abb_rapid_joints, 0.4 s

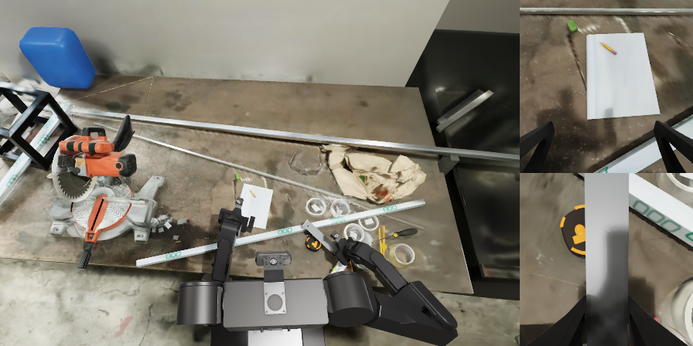R joints 17 57 13 -111 -42 20 43, 270 -289 58, 36 38 -85, 73 -69 0, 38. L joints 5 -2 -12 116 3 -4 -79, 404 116 138, 63 -15 -76, -29 -95 -5, 99. Camera -134 36 1385, 52 -1 -86, -3 -100 -1
T_ROB_R: MoveAbsJ [16.9,57.1,13.2,-111.0,-42.2,20.2,42.7], vmax, fine, tool0;
T_ROB_R: g_MoveTo 38.2;
T_ROB_L: MoveAbsJ [4.9,-1.8,-12.5,115.7,2.6,-4.4,-79.1], vmax, fine, tool0;
T_ROB_L: g_MoveTo 99.4;

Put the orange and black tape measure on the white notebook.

T_ROB_R: MoveAbsJ [26.4,60.6,3.8,-119.4,-47.7,7.6,45.3], vmax, fine, tool0;
T_ROB_R: g_MoveTo 0.0;
T_ROB_L: MoveAbsJ [32.3,-19.5,-57.6,115.8,20.7,39.0,-89.2], vmax, fine, tool0;
